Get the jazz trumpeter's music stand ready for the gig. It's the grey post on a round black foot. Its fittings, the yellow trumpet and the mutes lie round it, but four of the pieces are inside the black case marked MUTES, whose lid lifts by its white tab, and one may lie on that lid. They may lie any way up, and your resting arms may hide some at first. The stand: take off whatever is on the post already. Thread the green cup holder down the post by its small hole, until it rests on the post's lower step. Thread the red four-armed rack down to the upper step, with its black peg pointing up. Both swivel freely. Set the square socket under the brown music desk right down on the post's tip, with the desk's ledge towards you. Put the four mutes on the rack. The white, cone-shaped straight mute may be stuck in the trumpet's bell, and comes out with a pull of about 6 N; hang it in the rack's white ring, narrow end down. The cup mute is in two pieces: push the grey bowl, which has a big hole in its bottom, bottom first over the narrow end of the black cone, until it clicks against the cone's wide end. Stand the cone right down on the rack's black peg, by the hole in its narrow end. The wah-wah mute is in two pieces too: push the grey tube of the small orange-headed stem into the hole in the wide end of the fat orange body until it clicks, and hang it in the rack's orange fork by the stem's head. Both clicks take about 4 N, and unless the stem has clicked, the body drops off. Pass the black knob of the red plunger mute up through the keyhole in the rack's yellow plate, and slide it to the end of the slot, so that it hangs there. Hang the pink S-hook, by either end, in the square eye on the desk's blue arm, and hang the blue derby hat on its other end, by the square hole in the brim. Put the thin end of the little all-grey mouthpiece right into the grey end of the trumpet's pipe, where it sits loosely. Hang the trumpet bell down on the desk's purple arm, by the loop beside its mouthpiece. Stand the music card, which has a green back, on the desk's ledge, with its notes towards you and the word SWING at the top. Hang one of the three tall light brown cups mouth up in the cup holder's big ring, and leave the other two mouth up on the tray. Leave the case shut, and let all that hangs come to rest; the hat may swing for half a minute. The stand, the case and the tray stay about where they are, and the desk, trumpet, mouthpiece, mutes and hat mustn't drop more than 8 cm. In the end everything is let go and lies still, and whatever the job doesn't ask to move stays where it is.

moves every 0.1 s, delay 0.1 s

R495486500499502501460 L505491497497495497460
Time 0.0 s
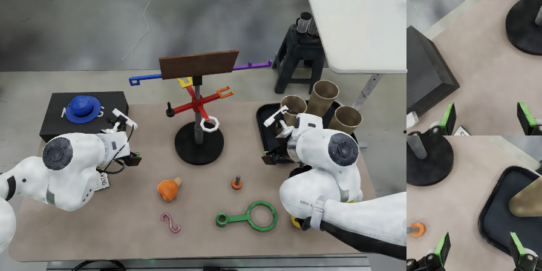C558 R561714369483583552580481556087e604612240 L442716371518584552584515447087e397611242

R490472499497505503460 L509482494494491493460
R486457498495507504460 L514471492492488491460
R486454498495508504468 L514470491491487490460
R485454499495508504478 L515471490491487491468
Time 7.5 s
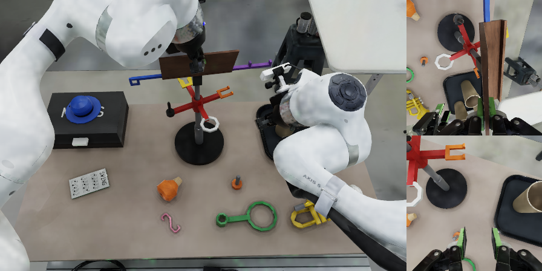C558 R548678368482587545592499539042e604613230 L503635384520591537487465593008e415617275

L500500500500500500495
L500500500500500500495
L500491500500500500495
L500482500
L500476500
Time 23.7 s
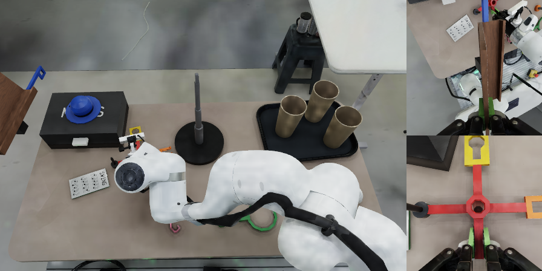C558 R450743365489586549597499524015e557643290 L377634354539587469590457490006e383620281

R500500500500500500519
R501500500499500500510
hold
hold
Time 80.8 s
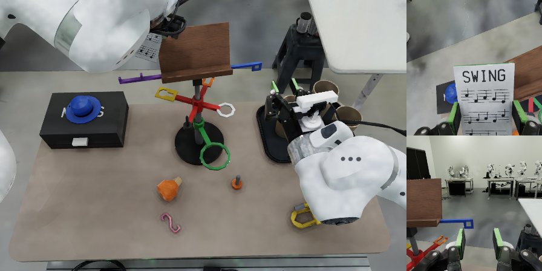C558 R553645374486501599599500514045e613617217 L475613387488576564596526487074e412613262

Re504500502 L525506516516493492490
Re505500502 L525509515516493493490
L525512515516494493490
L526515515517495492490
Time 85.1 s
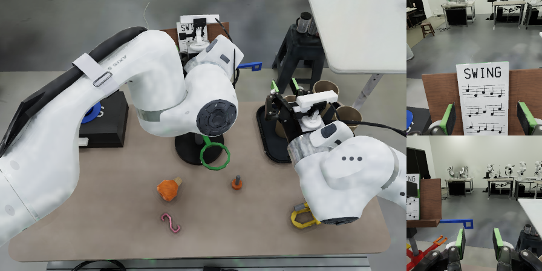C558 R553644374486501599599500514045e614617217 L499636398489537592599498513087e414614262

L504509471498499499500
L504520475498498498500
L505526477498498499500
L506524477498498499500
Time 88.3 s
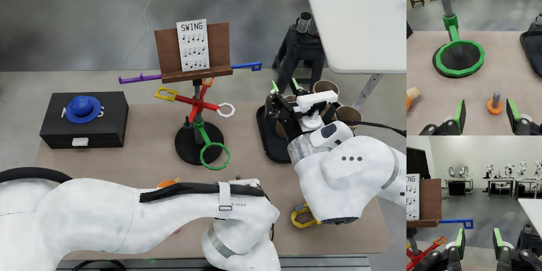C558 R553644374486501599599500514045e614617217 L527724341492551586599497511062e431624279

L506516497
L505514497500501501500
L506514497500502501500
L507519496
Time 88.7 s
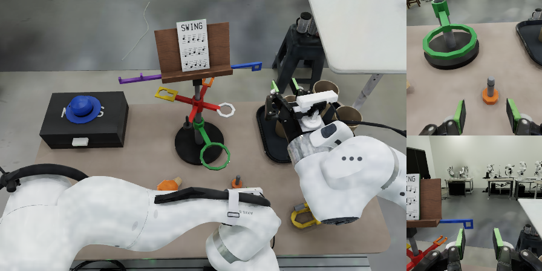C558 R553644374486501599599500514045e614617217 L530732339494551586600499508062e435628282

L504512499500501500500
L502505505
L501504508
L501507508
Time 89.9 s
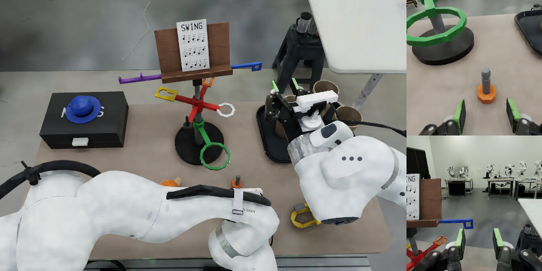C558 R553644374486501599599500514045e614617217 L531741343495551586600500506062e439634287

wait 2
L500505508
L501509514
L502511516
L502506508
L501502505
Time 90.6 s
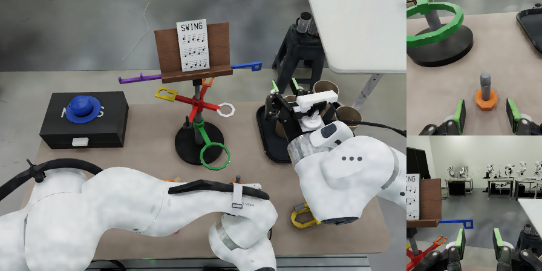C558 R553644374486501599599500514045e614617217 L532744348495551586600499506062e440636290

L500502506
L500504508
L501505507
L501504506
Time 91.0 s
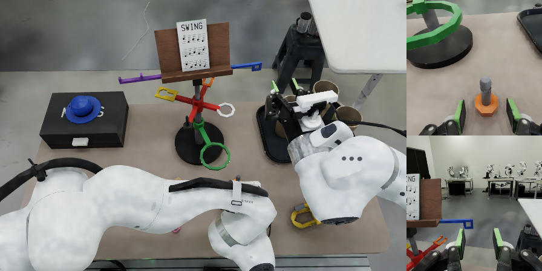C558 R553644374486501599599500514045e614617217 L531745351495551586600499506062e440637290

L500503506
L500503506
L501502503
hold
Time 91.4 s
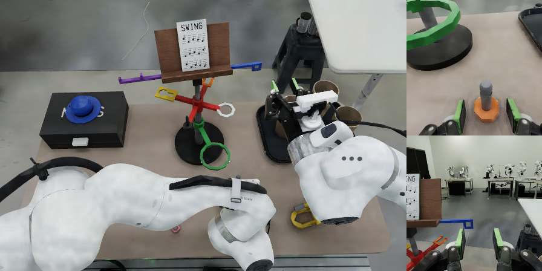C558 R553644374486501599599500514045e614617217 L531746353495551586600499506062e440638291

L501500500500501501460
L500499500500501501460
L500500500500500500460
L500500500500500500460
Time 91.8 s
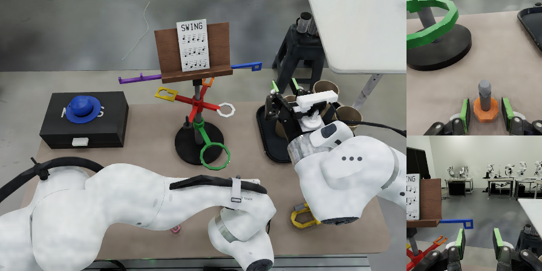C558 R553644374486501599599500514045e614617217 L531747353495551586600500506039e440638292

L500500500500500500462
L500500500500500500466
L500500500500500500466
L500489500500500500466
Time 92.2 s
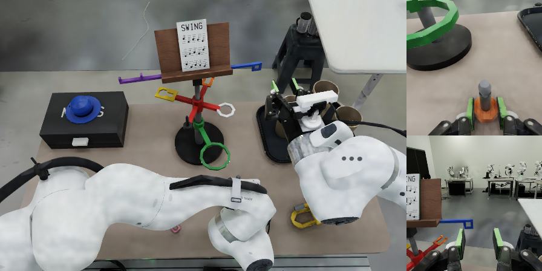C558 R553644374486501599599500514045e614617217 L531746353495551586600500506035e440638291

L500478500
L497468495498501501490
L493468489495501502490
L493478490495500502490
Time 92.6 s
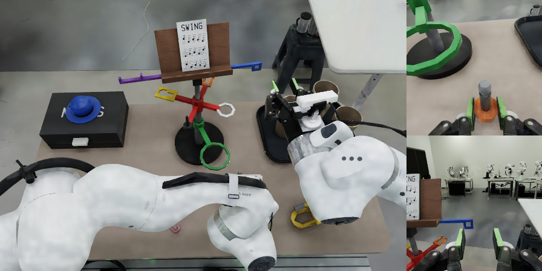C558 R553644374486501599599500514045e614617217 L531737352496552585600501505035e437633288

L491482486493501503490
L487486478489503505490
L482479475487503505490
L481476477487503505490
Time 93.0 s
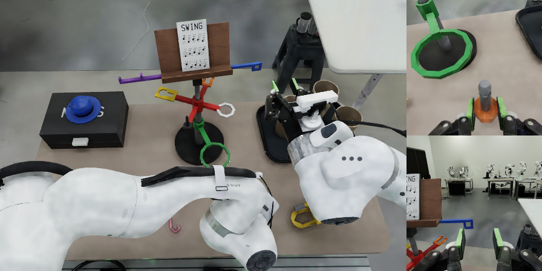C558 R553644374486501599599500514045e614617217 L527729345495562578600506501035e430625281

L479481479486503506490
L477480481485503506490
L483485487490502504490
L483485487490503504490
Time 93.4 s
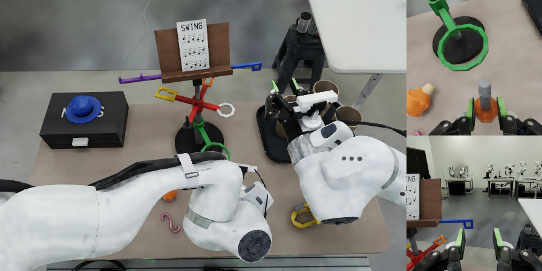C558 R553644374486501599599500514045e614617217 L519720337493575565599514495035e421616267

L478485485486504506490
L481482491489502504490
L481482491490503504490
L478488488486504506490
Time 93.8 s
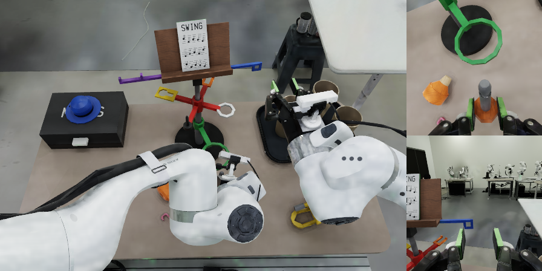C558 R553644374486501599599500514045e614617217 L512713332490584553597519488035e416613253

L470479495484504506490
L471477495485504506490
L473482494485504506490
L472481498485504506490
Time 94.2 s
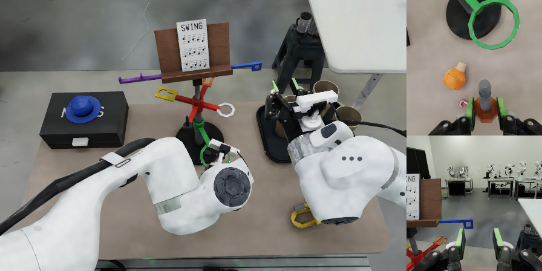C558 R553644374486501599599500514045e614617217 L499704330484593533594525476035e413612243

L473481500487505505490
L473482500490505503490
R490509496496503501539 L474483501494505500490
R481519493492506502539 L474484502497506498490
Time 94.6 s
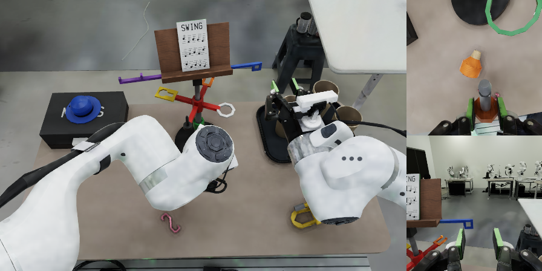C558 R552645373487503599599501513047e613617217 L488697331481596520590525465035e410612238

R476524492489508502536 L473484505503508493490
R479523493490508502526 L473485506509509488490
R479522492490508502517 L471485506511509486490
R478523492490508503507 L472486505510509487490
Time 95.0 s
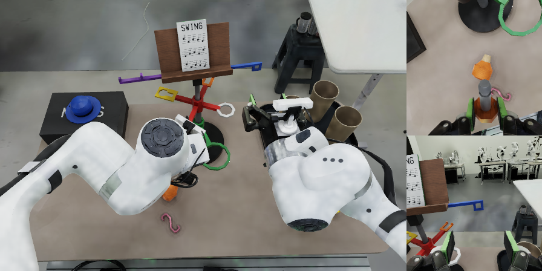C558 R542654370495516599600505504080e607616218 L478690334495595529589518457035e404614225

R479523492490508503500 L474486509509509488490
R479522492490508502500 L473486510509509488490
R478523491490508502500 L473486509509509488490
R477523491489508502500 L474485509509509488490
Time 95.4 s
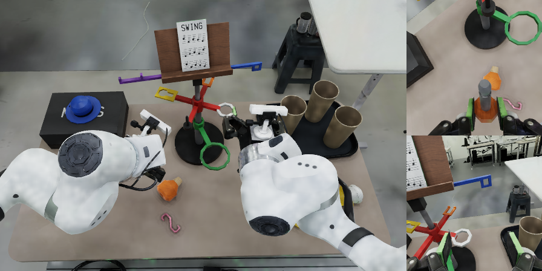C558 R533664366505531595599510492083e604615222 L466683339516589542585510448035e392619211

R478522492490507502500 L475486510509509488490
R477522492490508502500 L475485510509509488490
R478522492490508502500 L474485510509509488490
R477522492489508502500 L475484510509509488490
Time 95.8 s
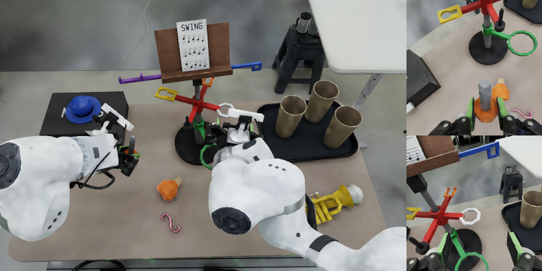C558 R523674363513545588597511480083e600613231 L455676344536578551579504439035e380624205

R478522492490507503500 L475485511508509489490
R478523491490507502500 L476484511508509489490
R478522491490508502500 L476483511508509489490
R477521491490508502500 L476483511508509489490
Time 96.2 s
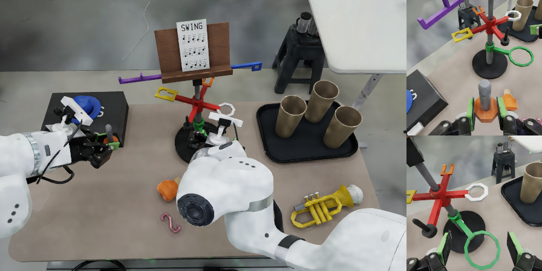C558 R513684359519558579594511469083e595612242 L444668349554564555571501430035e365630206

R477521491490508502500 L476484511508509489490
R478522491490508503500 L477482512508509489490
R477522491490508503500 L477481511507509489490
R477522491490507502500 L476481511507509490490
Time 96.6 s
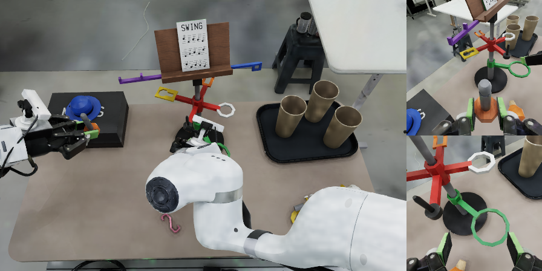C558 R504693356524571567590510457083e587614255 L434661355569548554562499422035e350638210

R477522490489507502500 L476480511507510490490
R477520491490508503500 L477480511507510490490
R478520491490508502500 L488489507504506494490
R477522490490508502500 L498497501
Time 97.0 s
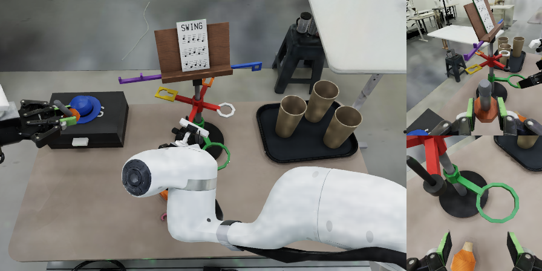C558 R494703352527581552584506447083e580618267 L424653359581532549552500414035e338647215

R476521490490508502500 L503502498
R477520491490507502500
R477520490490507503500
R477521491489508503500
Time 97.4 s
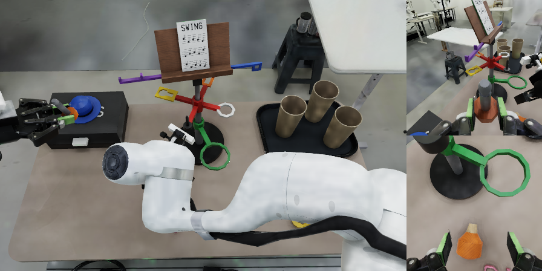C558 R484712348529589536578500438083e572625277 L423652359581532549551500414035e337648216

R477521491489508502500
R476520491490507502500
R486510494495504501500
R490508494495504501500
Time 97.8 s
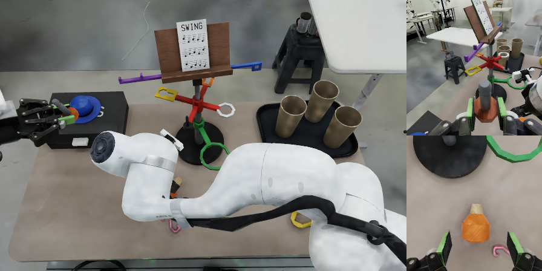C558 R474721345528594520572494431083e564634286 L424652359581532549551500414035e337648216

R489510494494505501500
R486515494493505501500
R492508498497503500500
R499504498
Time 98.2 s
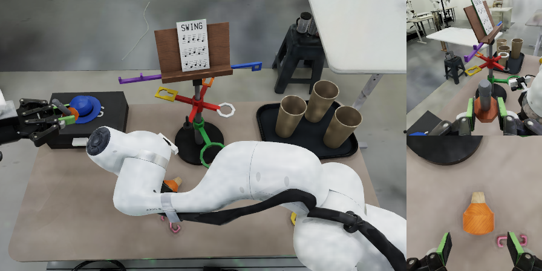C558 R469727343527595511568489427083e560639289 L424652359581532549551500414035e337648216

R502505498500500500500
R502510499
R501509501499501501500
R502507500
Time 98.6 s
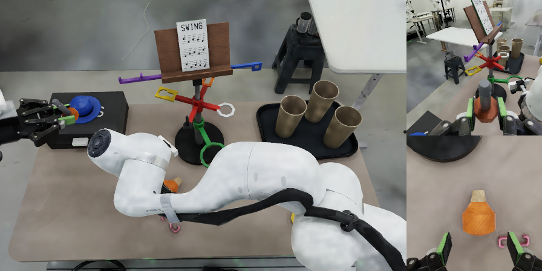C558 R469729343527596511568489427083e560640290 L424652359581532549551500414035e337648216

R501507500
R501507499
R501505500
R501502500
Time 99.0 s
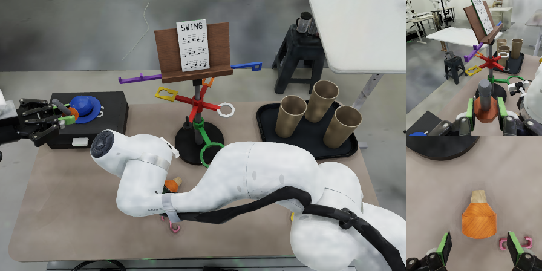C558 R470732343527596510568489427083e560641290 L424652359581532549551500414035e337648216

hold
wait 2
R502505500503501503500
R504510500506501507500
R507515500506500507500
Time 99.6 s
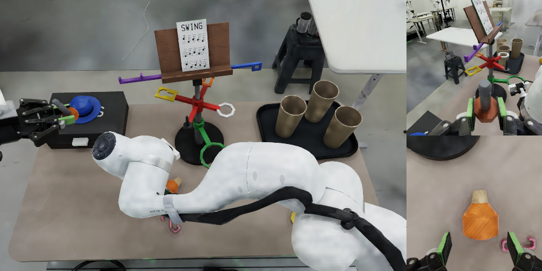C558 R470734343524596512567493426083e561640290 L424652359581532549551500414035e337648216

R508514500505500505500
R503510501503500503500
R502508501
R502506501
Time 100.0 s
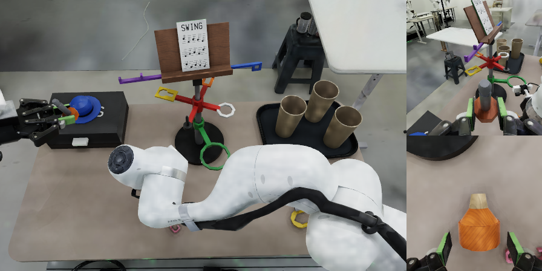C558 R472739343518597518567502426083e565635289 L424652359581532549551500414035e337648216

R502507502
R501507502
R501507502
R501507502
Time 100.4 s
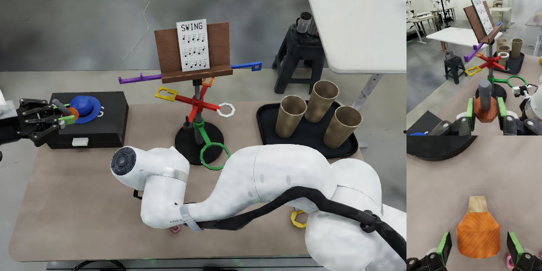C558 R472741344518597518567502426083e565636289 L424652359581532549551500414035e337648216

R501507502
R500504502
hold
R500500500500501500460
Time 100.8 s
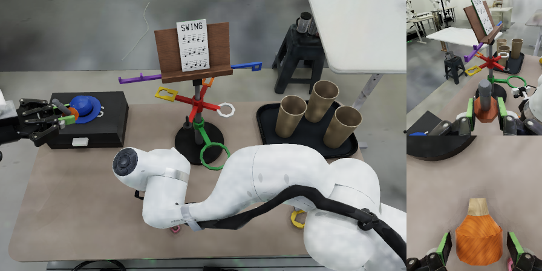C558 R473743344518597518567502426083e565636290 L424652359581532549551500414035e337648216

R500500500500501500460
R500500500500500500460
R500500500500500500460
R500500500500500500460
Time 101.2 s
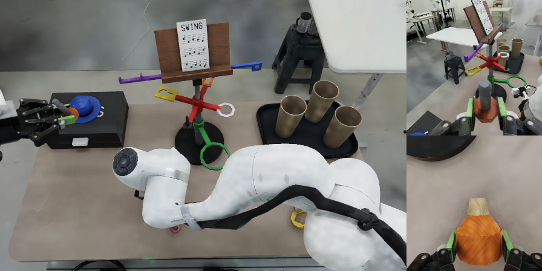C558 R473743344518597518567502426065e565636290 L424652359581532549551500414035e337647216

R500501500500500500460
R500490500500500500460 L507502497494501500490
R500480500 L513504493487502500490
R502467496500498502490 L517503491484503501490
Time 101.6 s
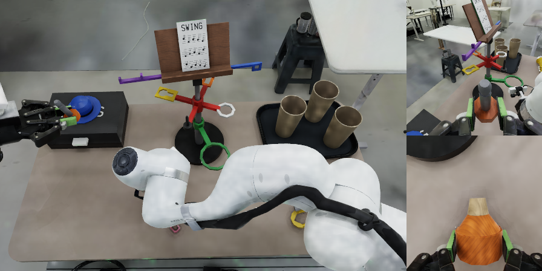C558 R473742344517597519567502426065e566635289 L426653358582534545550494414035e338646217

R504464493499496504490 L516502491485502501490
R506472494499497504490 L512502492488501500490
R507474492498494508490 L515502489487501500490
R506473488498490512490 L520502486484502499490
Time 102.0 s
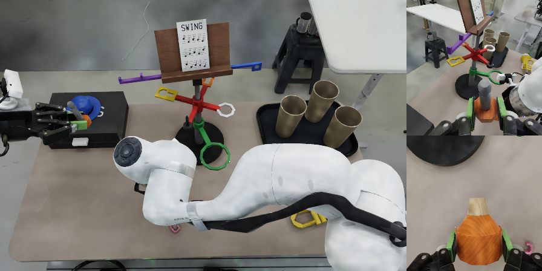C558 R473728342511598518571505429065e572628284 L432655354584543534547476415035e342639219

R509478491499493509490 L516500490488501500490
R508478492499494510490 L518499490488501500490
R501474493498491514490 L523499483483501499490
R509466497500491518490 L529498480482502499490
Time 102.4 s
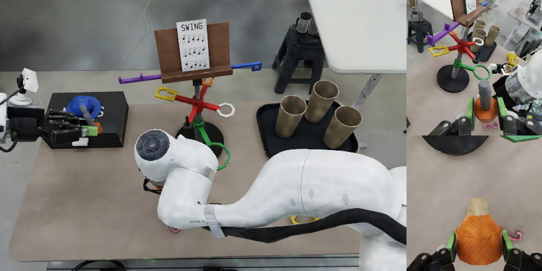C558 R475718339493598517577516438065e580620274 L441655349585548523545458421035e346635222

R510467495500491517490 L529497482483501499490
R504472497500491518490 L528498481483501498490
R505472502500492518490 L527498482484500498490
R505473504501493518490 L528498482484500498490
